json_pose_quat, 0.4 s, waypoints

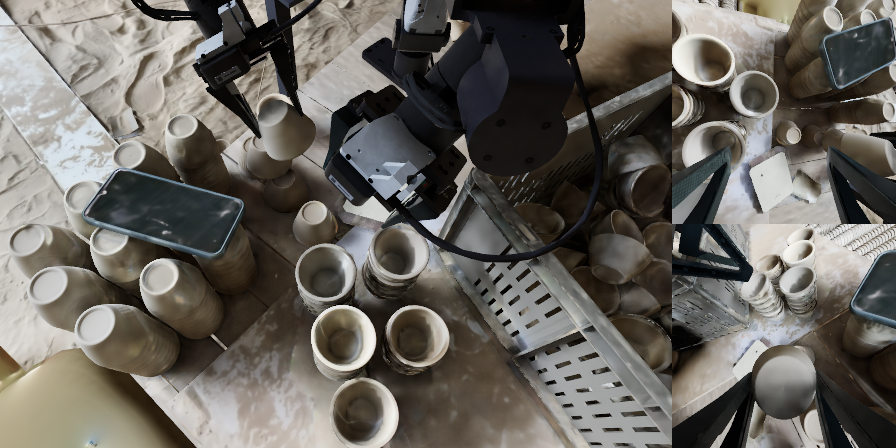R 339 272 186, 7 77 -64, 89 -33 -30, 54. L 341 424 206, 50 -22 -84, 10 -94 31, 83. Camera 513 572 574, -30 -33 -89, -75 67 0
{"right": {"position": [0.339, 0.272, 0.186], "rotation": [0.343, -0.777, -0.465, -0.250], "gripper": 0.054}, "left": {"position": [0.341, 0.424, 0.206], "rotation": [0.139, 0.954, 0.091, 0.248], "gripper": 0.083}}

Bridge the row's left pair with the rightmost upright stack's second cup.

{"right": {"position": [0.341, 0.291, 0.135], "rotation": [0.209, -0.759, -0.559, -0.259], "gripper": 0.050}, "left": {"position": [0.324, 0.469, 0.184], "rotation": [0.030, 0.988, 0.016, 0.151], "gripper": 0.084}}
